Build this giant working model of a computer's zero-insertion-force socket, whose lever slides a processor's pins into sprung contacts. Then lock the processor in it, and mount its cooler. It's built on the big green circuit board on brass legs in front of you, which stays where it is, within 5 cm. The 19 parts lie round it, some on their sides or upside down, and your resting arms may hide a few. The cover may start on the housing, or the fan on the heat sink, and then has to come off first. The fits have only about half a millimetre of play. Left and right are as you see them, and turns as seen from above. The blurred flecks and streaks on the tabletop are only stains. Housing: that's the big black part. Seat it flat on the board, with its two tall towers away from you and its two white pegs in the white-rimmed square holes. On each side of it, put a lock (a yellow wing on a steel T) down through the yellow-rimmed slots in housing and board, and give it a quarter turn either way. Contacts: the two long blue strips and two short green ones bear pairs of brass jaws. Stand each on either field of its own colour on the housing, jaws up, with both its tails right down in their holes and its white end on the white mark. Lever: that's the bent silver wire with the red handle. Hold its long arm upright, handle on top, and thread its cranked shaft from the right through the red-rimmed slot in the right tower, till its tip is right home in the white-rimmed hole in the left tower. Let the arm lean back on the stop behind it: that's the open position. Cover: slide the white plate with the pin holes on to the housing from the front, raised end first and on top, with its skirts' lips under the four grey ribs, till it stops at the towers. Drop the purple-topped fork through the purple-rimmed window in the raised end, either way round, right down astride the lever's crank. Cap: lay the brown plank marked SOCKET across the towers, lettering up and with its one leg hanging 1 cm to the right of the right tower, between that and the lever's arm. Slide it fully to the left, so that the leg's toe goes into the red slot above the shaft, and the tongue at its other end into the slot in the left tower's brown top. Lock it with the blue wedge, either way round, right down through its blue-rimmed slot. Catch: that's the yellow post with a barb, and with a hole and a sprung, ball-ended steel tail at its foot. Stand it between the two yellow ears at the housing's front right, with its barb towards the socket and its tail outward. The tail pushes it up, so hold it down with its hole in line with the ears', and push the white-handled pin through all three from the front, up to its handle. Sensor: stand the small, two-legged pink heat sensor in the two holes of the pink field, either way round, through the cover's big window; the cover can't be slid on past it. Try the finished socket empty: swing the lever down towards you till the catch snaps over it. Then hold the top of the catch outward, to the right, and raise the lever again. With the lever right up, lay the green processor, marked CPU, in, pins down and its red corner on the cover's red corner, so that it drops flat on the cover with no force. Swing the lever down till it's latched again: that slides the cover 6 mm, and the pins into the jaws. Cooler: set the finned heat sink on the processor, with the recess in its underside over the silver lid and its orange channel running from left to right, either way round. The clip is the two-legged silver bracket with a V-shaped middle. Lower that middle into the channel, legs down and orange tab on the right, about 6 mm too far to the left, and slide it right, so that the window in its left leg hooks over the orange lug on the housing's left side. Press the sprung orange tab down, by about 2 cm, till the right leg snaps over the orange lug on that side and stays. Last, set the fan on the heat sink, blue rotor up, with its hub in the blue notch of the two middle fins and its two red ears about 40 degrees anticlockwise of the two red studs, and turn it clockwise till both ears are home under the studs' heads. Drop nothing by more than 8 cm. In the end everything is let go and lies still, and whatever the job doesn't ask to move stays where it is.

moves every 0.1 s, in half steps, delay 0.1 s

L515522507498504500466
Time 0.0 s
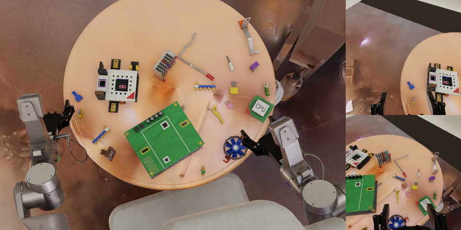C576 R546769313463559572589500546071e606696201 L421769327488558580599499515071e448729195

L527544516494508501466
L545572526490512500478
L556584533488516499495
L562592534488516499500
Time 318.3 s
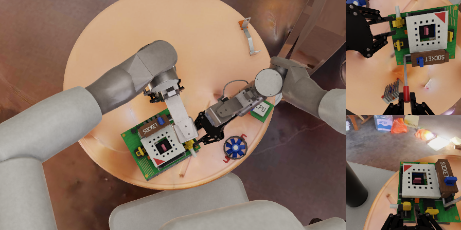C576 R508796308432558455445500584020e597705297 L491776333502600503409503460011e435674281

hold
L498500500500500500514
L498498500500500500511
L500498500500500500507
L506498499
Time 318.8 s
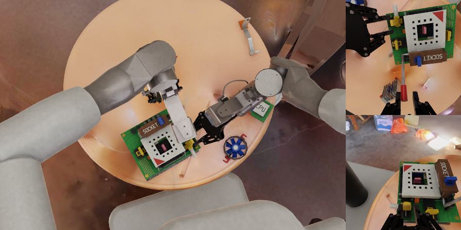C576 R508796308432558455445500584020e597705297 L490776333501600503409502459021e434674281

L506500499
L506500499
L506500499
L506500499
L506498499
L506498499
L504500499
L504500499
L504500499
L504498499
L504498499
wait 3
R503496503500500500529 L502494500
R509492504500500500529 L502488500
R512488509500500500519 L500482500
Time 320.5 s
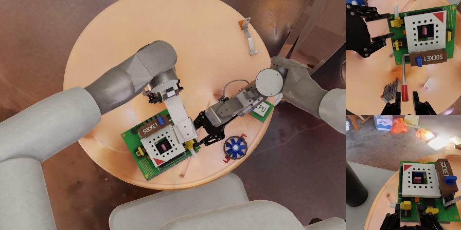C576 R509796308432558455445500584037e598705297 L491776333501600503408502460021e434673281

R512486511 L498478502
R513482515 L498474502
R513478515 L498472502
R522492521507496495500 L483462482495484493500
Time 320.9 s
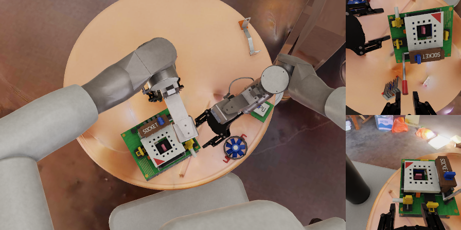C576 R513795309432558455445501584048e600703297 L491771333501600503408502460021e432671281

R531506525512492490500 L467452464490470488500
R548518531516488485500 L443454442486454481500
R560526536518484482500 L434458426483444476500e384472431
R565528541521484480500 L424478418481440475500e386482415
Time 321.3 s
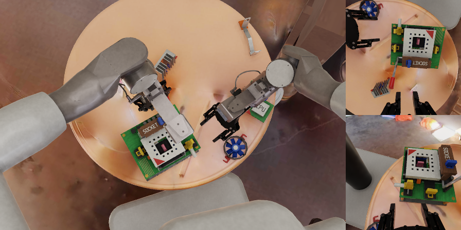C576 R521797314441568456439498579048e601700298 L484763323513599496423508437021e418668274

R565528541521484480500 L422492419481440475500
R565528541521484480500 L425510414479440473500
R562528542523484480500 L429522413479438473500
R562526542522484482500 L442564428484450480500
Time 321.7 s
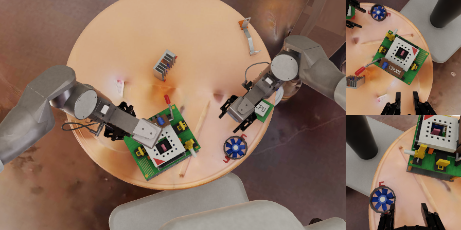C576 R535804322457582461430497571048e601698300 L469762307534594493459508409021e398668255

R565526541520484482500e502498500 L455602445487464485500
R565528541521484480500e500502498 L467628454488474489500
R561528538521486480500 L469634463489478494500
R556526535518486483500 L478624469491484494500
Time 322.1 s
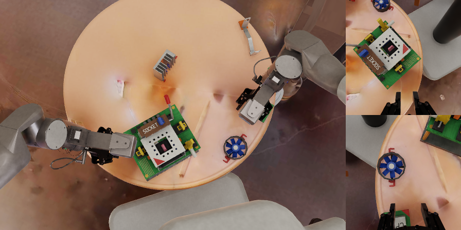C576 R548810330474592471421497561048e602697301 L461781298545589497484504401021e393677242

R553524530516486483500 L482614471491486494500e521568490
R538516525513490488500 L486586479493488494500e517556489
R523510517508494492500 L492562482497490495500
R510504510503498497500 L497528493
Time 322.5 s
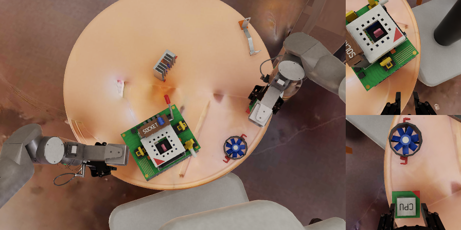C576 R558815335486597479416500554048e602696301 L457801293549587497493501400021e396687241

R501500506 L499510496
R495498503
R494498501
R494498501
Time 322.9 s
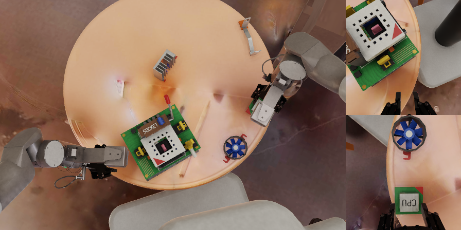C576 R560815336488597480416500554048e602696301 L457803293550587498495500400021e396689241

R494498501
R494498501
R494498501
R496498501
R496500501
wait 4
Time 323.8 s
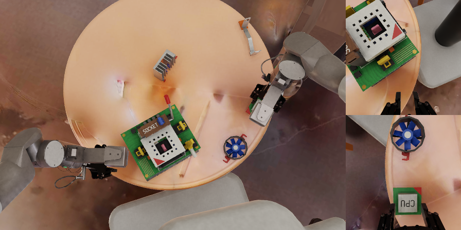C576 R559815336487597480416500554048e602696301 L457803293550587498495500400021e397689241

R500492500502516500500
R498482502502534500500
R502474498500550500500
R503470497498562500500
R505470495498566500500
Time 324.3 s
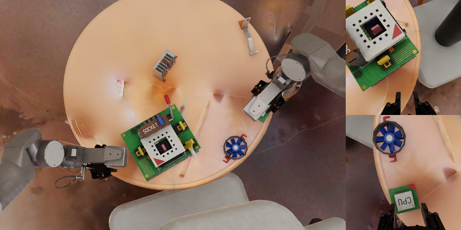C576 R558811337482597485435499576048e607694298 L457803293550587498495500400021e397689241

R505474495500564500500
R503482495500564500500
R501488494500564502500
R501494494500564502500
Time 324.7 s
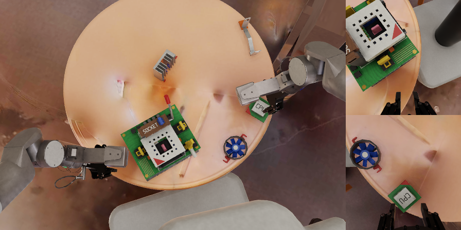C576 R558807337477597496478499598048e615692293 L457803293550587498495500400021e397689241

R506500493500566500500e521514462
R504502493500566500500e517520461
R501502488498564502500
R502502490498564502500
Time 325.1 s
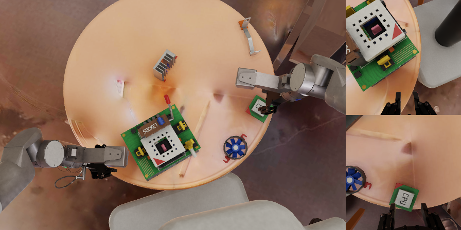C576 R558806338477597508527498596048e619694286 L457803293550587498495500400021e397689241

R502500492500564502500
R498502489498564502500
R496502489498564502500
R494502490500566502500
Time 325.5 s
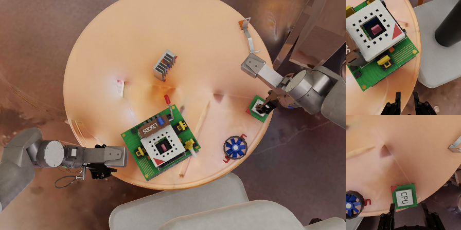C576 R559806338483597518569498572048e619700278 L457803293550587498495500400021e397689241

R494502489500566502500e471566434
R494504489497564503500e460570432
R494506489497566503500
R496510491499568504500
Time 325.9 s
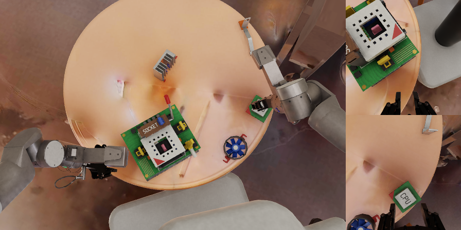C576 R559806338494597524595498532048e613712267 L457803293550587498495500400021e397689241

R493514492499566504500
R495524493499566504500
R495530495499568504500
R497532493498562502500
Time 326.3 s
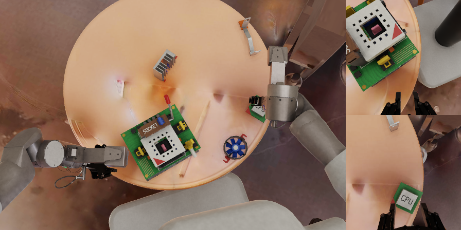C576 R559809338505597526599499484048e600723258 L457803293550587498495500400021e397689241

R495530495498556502500
R496520501500540502500
R496514499500528502500
R502506500502514500500
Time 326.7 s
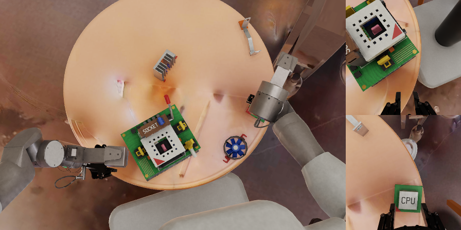C576 R559814336512597521587500451048e588728256 L457803293550587498495500400021e397689241

hold
Re491502496
Re491502496
hold
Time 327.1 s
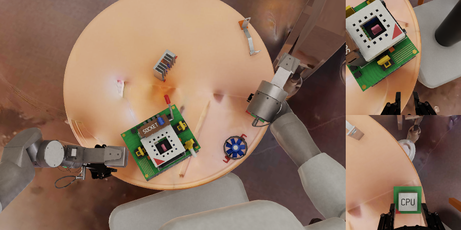C576 R559815337513597522585500447048e586728255 L457803293550587498495500400021e397689241

hold
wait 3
R500506502
R502510502
R504512501
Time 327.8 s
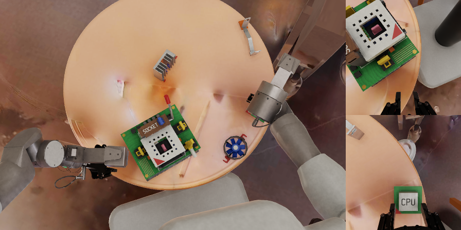C576 R559815337513597522585500447048e586729255 L457803293550587498495500400021e397689241

R502512502
R502512502500502498500
R502510502
R499512504
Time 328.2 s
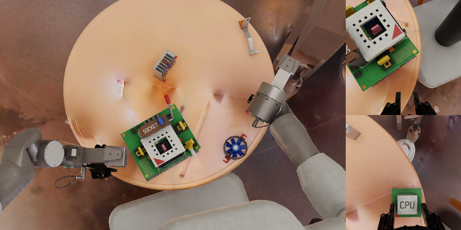C576 R560818337514597522585500447048e585729255 L457803293550587498495500400021e397689241

R501512504
R502512502e488504499
R502510502e486504497
R500512502
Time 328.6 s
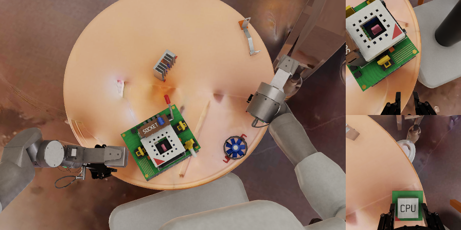C576 R560820338514597522585500447048e584729256 L457803293550587498495500400021e397689241

R502510502
R502506502
R502504502
hold
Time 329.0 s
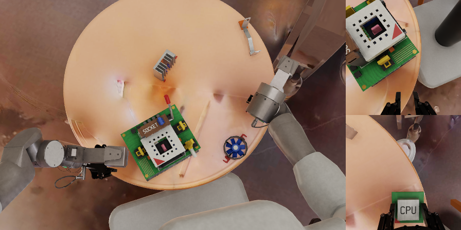C576 R560821338514597522585500447048e583729256 L457803293550587498495500400021e397689241

hold
hold
R500500502500500500477
R500502502500500500477
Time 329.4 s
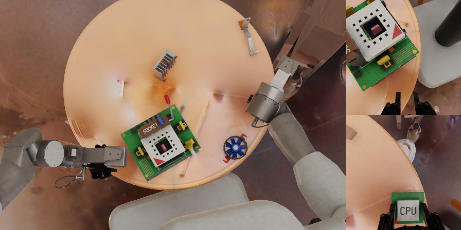C576 R560822338514597522585500447044e583729256 L457803293550587498495500400021e397689241

R500502500500500500485
R500500500500500500486
R500502498500500500486
hold
R500494500
R500488498
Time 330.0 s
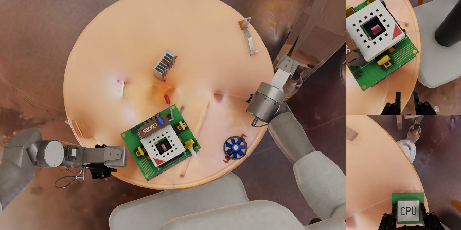C576 R560822338514597522584500447040e583729256 L457803293550587498495500400021e397689241

R500482498
R502480498
R502470500
R504464501
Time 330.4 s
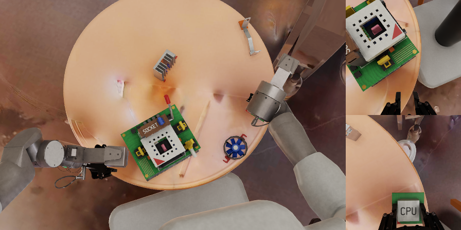C576 R560818338514597522585500447040e583729255 L457803293550587498495500400021e397689241

R491452496504492501490
R480440489504484499490e503500468
R463418482506476499490e501500457
R451402479508472502490
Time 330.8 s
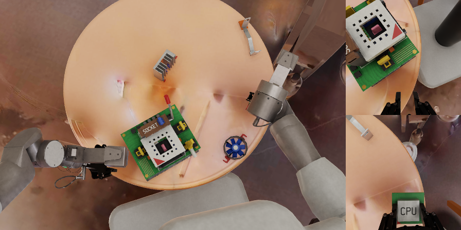C576 R557807337513596525589500454040e585729251 L457803293550587498495500400021e397689241

R446396476510466502490
R442396473510462502490
R432412467512454503490e508496463
R418428462514446501490e513494468
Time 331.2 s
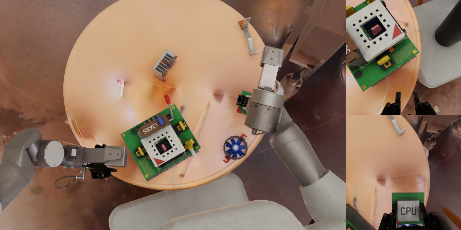C576 R546787332504594533597503478040e588728245 L457803293550587498495500400021e397689241

R404464450514442503490
R399486449514440501490
R402500444505448495490
R394500444497454495490
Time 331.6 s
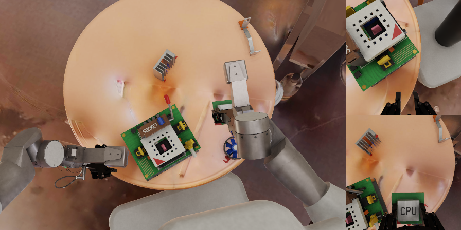C576 R527780323489591540598504518040e591727243 L457803293550587498495500400021e397689241

R390502451491466494490
R390506451488474491490
R384520450485476493490
R388534451485478493490
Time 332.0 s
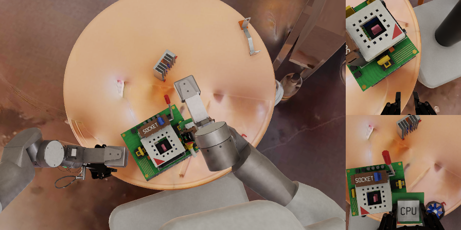C576 R506782312485594531591501541040e580730247 L457803293550587498495500400021e397689241

R413536460487482493490
R429532468491486494490
R461532489497492497490e484498546
R481534504e509498553
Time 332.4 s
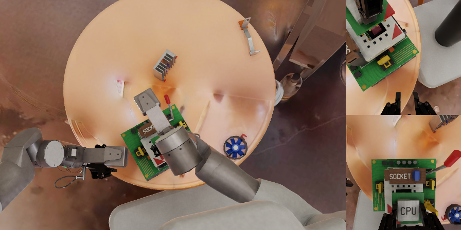C576 R489789304486597521586501550040e566731251 L457803293550587498495500400021e397689241

R500530516
R501522513
R501510506
R503504503e505498515
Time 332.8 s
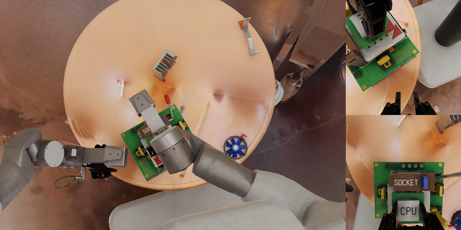C576 R487794306486597521586501551040e568731257 L457803293550587498495500400021e397689241

Re503498513
R503500503
hold
hold
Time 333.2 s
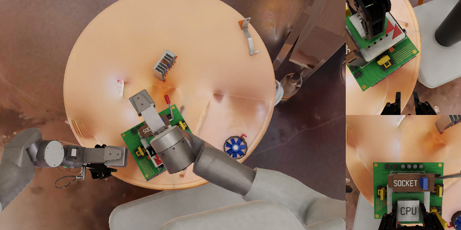C576 R487794306486597522586501551040e568731259 L457803293550587498495500400021e397689241

hold
R504504499501500496490
R507506497
R503506497
R500506498
R500506500e507496522
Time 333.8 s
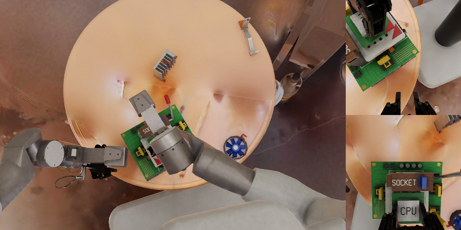C576 R488794306488597522586499551040e568730259 L457803293550587498495500400021e397689241

R502506500e509496524
R505502505
hold
hold
